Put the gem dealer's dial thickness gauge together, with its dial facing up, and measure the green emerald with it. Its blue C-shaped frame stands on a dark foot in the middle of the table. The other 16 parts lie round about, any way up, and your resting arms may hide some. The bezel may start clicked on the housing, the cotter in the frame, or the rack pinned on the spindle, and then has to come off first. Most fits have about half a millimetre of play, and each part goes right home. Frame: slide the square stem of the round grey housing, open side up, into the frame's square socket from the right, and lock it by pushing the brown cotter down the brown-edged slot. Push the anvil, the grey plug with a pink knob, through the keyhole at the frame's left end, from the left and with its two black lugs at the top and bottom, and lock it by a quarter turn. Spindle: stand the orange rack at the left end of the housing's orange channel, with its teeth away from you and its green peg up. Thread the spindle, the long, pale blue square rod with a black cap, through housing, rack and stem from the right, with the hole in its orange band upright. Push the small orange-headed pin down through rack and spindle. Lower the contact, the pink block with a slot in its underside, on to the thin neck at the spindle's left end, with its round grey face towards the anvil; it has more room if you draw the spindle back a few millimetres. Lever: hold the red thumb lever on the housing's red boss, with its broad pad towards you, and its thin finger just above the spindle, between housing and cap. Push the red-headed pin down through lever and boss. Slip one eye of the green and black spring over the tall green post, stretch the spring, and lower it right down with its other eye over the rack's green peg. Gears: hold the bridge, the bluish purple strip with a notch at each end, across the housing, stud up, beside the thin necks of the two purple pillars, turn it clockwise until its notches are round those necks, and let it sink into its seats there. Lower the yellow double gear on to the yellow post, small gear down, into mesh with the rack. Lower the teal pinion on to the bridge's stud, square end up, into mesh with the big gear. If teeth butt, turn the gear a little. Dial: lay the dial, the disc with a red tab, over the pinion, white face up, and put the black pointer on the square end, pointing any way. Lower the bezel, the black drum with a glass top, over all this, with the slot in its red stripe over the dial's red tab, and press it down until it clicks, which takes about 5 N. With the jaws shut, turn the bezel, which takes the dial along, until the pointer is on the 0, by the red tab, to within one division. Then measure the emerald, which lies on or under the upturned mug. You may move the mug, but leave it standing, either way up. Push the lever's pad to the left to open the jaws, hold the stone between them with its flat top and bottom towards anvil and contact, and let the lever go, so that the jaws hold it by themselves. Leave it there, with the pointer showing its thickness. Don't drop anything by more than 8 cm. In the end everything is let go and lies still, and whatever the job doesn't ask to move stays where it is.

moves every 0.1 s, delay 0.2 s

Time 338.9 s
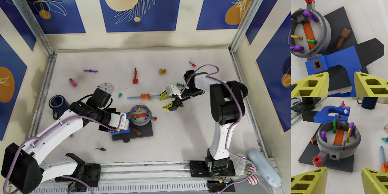C559 R513716364409535477473493596039 L467712336550586510479523405028

R502497493490501500500 L511507506511502526500
R502499494492500499500 L511507506511502526500
R502500496494500499500 L510506506512503526500
R502500497497500499500 L510506506512503526504
